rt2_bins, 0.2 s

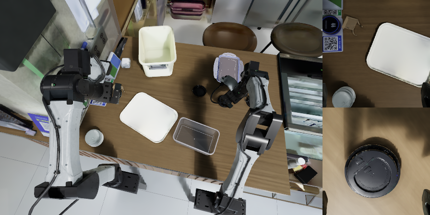R 495 -231 53, 14 18 -97, 79 -61 1, 98. L 273 277 320, 49 1 -87, 1 -100 -1, 98. Camera -11 -10 873, 42 13 -90, 22 -98 -4

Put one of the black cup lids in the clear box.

0 128 129 126 129 130 125 1 128 128 128 128 128 128 2
